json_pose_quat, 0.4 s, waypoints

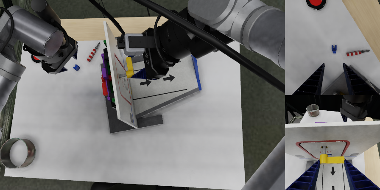R 371 -83 211, -15 74 -65, 98 19 0, 55. L 425 147 90, 10 14 -98, 81 -59 0, 45. Camera 155 -203 856, 21 13 -97, 3 -99 -13
{"right": {"position": [0.371, -0.083, 0.211], "rotation": [0.323, -0.577, -0.702, -0.264], "gripper": 0.055}, "left": {"position": [0.425, 0.147, 0.090], "rotation": [0.041, -0.889, -0.450, -0.078], "gripper": 0.045}}

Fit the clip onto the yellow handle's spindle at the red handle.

{"right": {"position": [0.369, -0.074, 0.212], "rotation": [0.325, -0.576, -0.702, -0.264], "gripper": 0.014}}
